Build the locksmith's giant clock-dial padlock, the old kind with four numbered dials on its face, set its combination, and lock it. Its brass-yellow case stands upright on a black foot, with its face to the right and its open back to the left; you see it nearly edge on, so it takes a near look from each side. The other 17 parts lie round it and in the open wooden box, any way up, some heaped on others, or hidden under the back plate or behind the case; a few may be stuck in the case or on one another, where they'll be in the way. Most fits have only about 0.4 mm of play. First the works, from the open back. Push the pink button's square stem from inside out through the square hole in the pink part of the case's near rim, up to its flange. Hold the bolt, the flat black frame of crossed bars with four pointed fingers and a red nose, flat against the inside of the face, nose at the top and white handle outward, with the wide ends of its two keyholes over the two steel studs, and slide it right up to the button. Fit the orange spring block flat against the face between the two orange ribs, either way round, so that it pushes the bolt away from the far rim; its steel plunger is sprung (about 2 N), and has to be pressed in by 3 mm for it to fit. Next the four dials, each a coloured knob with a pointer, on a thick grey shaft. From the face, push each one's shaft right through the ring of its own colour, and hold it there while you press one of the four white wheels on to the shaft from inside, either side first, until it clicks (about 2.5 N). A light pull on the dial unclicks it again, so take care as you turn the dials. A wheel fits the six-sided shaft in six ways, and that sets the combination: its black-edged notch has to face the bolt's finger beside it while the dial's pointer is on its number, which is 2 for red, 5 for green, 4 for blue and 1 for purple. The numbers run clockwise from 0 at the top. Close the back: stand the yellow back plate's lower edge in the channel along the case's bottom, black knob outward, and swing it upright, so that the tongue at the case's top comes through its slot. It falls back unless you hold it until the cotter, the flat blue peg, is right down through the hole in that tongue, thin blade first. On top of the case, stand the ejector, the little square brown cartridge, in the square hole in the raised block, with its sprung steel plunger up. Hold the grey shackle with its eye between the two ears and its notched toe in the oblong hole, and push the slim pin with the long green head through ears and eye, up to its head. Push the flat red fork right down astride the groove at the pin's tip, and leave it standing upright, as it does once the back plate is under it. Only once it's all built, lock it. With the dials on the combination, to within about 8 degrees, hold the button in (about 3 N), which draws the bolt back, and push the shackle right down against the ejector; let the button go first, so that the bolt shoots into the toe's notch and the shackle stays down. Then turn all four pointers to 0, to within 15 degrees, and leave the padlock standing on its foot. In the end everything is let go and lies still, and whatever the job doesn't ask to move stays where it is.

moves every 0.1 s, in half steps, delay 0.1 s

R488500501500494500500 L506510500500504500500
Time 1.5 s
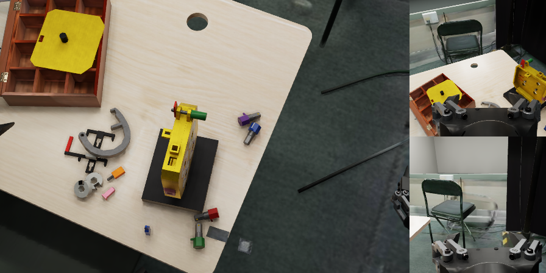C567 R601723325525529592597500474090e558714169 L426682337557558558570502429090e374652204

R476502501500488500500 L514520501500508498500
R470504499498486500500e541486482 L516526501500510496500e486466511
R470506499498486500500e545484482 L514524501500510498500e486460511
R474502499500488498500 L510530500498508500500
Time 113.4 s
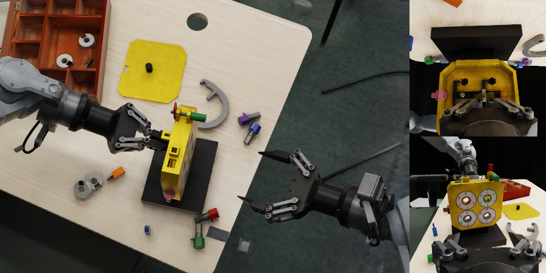C567 R520730326417536542545500589090e596705206 L491731337590539480521501598006e383648293

L504502490
L503500488
L501500486
L501500486
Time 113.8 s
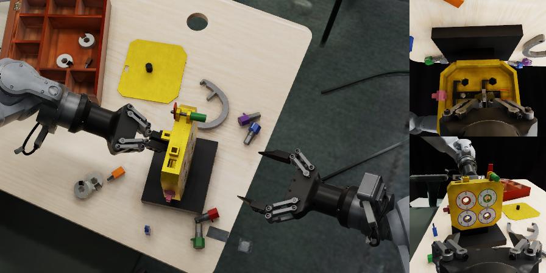C567 R520730326417536542545500589090e596705206 L491731337590539481521501598006e382648293

L501500486
L501500486
L501500486
L501500488e494506490
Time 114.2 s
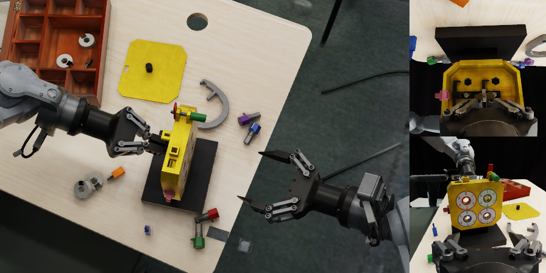C567 R520730326417536542545500589090e596705206 L491731335590539481521501598006e381647292

L501500488e494506490
L502500490
L502500492
L502500492
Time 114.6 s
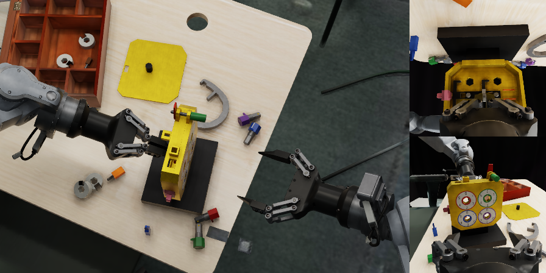C567 R520730326417536542545500589090e596705206 L491731335590539481521501598006e381648291

L502500492
L500500500
hold
hold
hold
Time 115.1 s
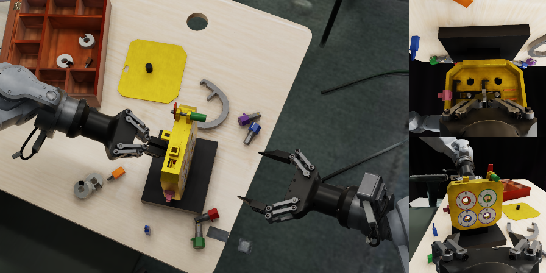C567 R520730326417536542545500589090e596705206 L491731334590539480521501598006e381648291

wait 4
L500500498500498500514
L500500498500498500511
L500500496500500500509
L500502496
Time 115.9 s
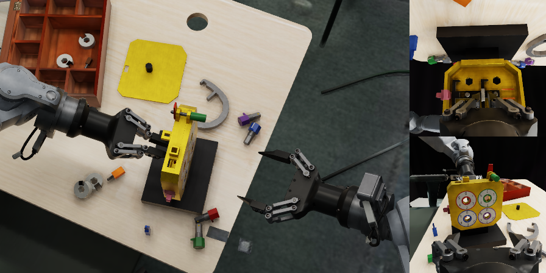C567 R520730326417536542545500589090e596705206 L491731335590539481520501598015e381648291

L500502496
L500502496
L500502496
L488502499
L476502501
L466502508
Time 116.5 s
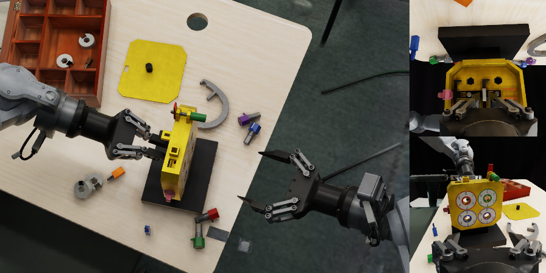C567 R520730326417536542545500589090e596705206 L490731334590538480521501598016e381648291

L464502510
L466502510499494512500
L466500510495488524500
L480492505497492516500
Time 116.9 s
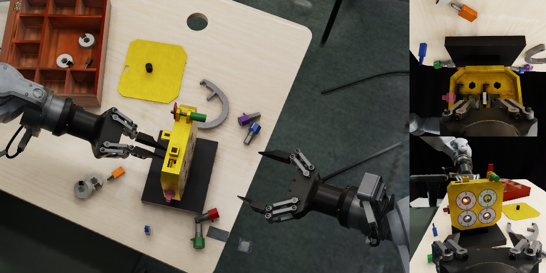C567 R520730326417536542545500589090e596705206 L483732336588544482518504598016e379645289

L488488503497490518500
L482492503495486528500
L480482503495484530512
L482482501495484530512
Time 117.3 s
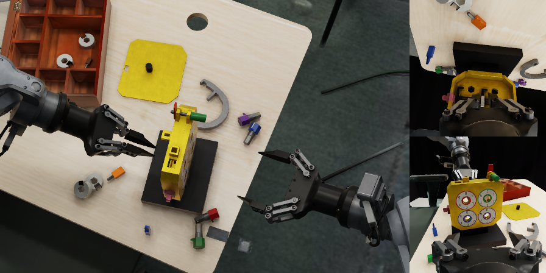C567 R520730326417536542545500589090e596705206 L479732337580558488508510599018e375639284

L482486501495484532509
L482486503495484532500
L482492503493486532500
L480498503493486532500
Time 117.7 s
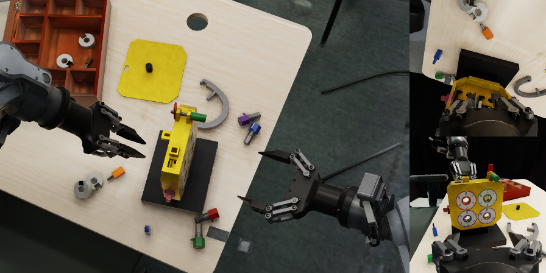C567 R520730326417536542545500589090e596705206 L474731337565576493493516599028e373635280

L484504503495484530500
L486508503495484530500
L486512501495486532500
L488512505495486532500
